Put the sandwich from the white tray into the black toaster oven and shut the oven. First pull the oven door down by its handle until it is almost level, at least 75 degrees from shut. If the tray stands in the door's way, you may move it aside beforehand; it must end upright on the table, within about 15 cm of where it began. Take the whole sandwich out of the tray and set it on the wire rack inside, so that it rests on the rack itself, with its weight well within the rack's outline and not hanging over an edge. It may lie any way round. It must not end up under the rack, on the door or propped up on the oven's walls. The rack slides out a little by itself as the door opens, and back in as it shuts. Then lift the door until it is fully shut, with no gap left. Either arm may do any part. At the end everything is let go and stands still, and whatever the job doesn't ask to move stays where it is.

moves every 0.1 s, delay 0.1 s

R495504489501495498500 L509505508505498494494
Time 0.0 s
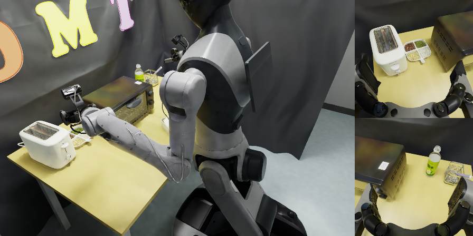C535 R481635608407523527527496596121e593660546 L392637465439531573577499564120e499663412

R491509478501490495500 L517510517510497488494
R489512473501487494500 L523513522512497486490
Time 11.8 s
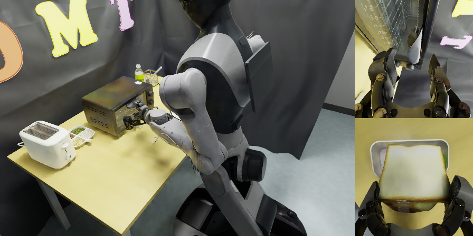C535 R506699548444579476446487583108e610613580 L440676528444518581484402510050e529659415

R502501502
hold
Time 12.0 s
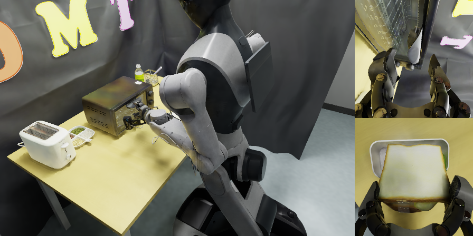C535 R506699549444579476446487583108e610611581 L440676528444518581484402510050e529659415

hold
hold
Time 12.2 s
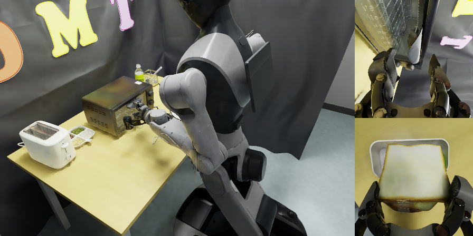C535 R506699549444579476446487583108e610611581 L440676528444518581484402510050e529659415

L493502513500501500500
L486504526
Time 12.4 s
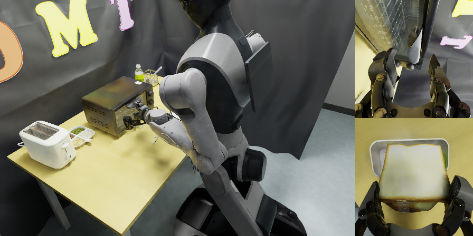C535 R506699549444580476446487583108e610611581 L439676528444518581484402510050e529660416

L487502522500501501500
L488502517500501501493e481505511
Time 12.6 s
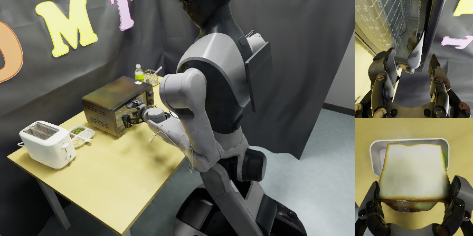C535 R506699549444580476446487583108e610611581 L437677534445518582484402511050e525661420

L487505518500500500493e479505512
L490503515500500500488
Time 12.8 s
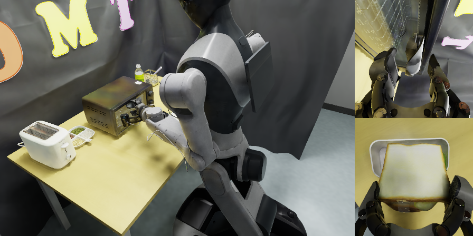C535 R506699549444580476446487583108e610611581 L434678537445518582484402511046e522662422

L495501509500501500491
L498500504500500500471
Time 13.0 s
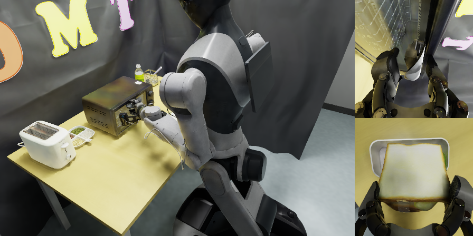C535 R506699549444580476446487583108e610611581 L433678539445518582484402511039e519662424

L499500502500500500475
L499500501500500500484
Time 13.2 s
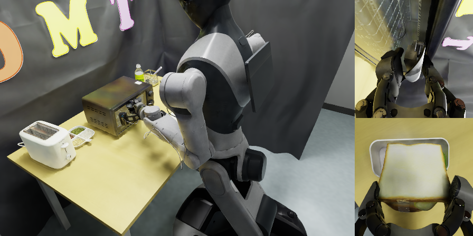C535 R506699549444580476446487583108e610611581 L432679540446518582484402511028e518663424

L499500501500500500484
L499500501500500500484
L502500499503500503490
L505501497505500507490
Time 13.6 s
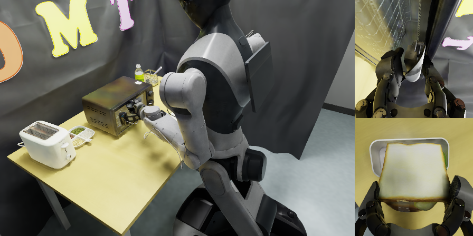C535 R506699549444580476446487583108e610611581 L432678540445517582485402510028e519663424

L511503493507500511490
L515504491509500515490e498500484
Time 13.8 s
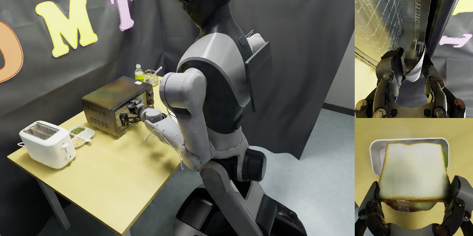C535 R506699549444580476446487583108e610611581 L433678539444510583491401506028e519663422

L518507489510500516490e497500486
L520509488509500516490
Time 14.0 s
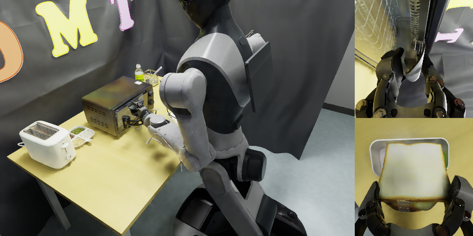C535 R506699549444580476446487583108e610611581 L436678537444497583503400498028e519663420

L520512487508500513490
L521515487507501510490
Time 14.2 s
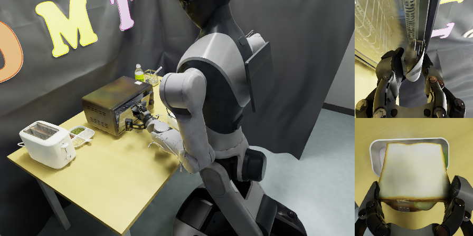C535 R506699549444580476446487583108e610611581 L440679535445485582514401492028e518663418

L512509494503501505540
L503503500500501501540
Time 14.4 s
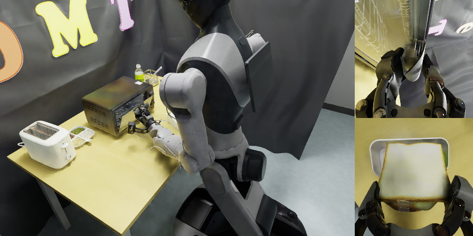C535 R506699549444580476446487583108e610611581 L443681532446478581520403487032e518663418

L493498507496500494536
L485498511492500488516
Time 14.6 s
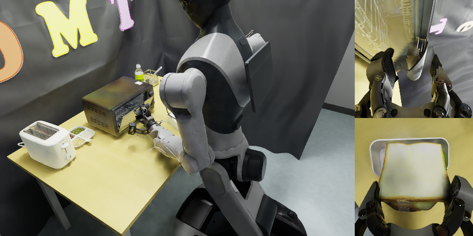C535 R506699549444580476446487583108e610611581 L443682533446480582519402489061e518663418

L486499509492500486500
L489505506492499485500
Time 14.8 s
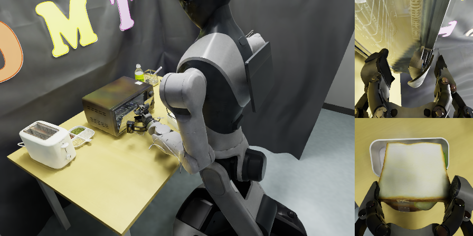C535 R506699549444580476446487583108e610611581 L440683535445491583509401496071e518663418

L502512498491499484500
L513515491491500484500
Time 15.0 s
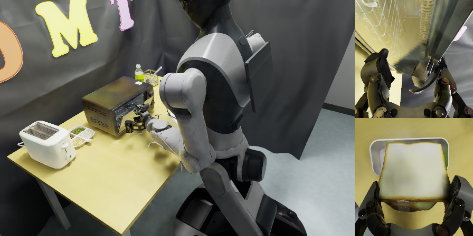C535 R506699549444580476446487583108e610611581 L439686536444503583498400503071e519662418

L522520485489500485500
L526524481487500485500
